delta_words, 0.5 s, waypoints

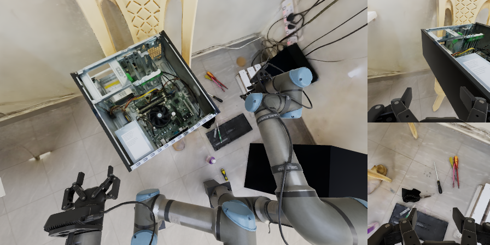R 453 733 302, -17 97 18, 65 -3 76, 68. L -233 510 -84, -17 53 83, 98 -2 21, 88. Camera 1180, 12 98 15, 99 -12 0

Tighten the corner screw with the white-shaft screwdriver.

R right 21 down 151 away 44 tipnear 2 ccw 6 tipright 2 close 7
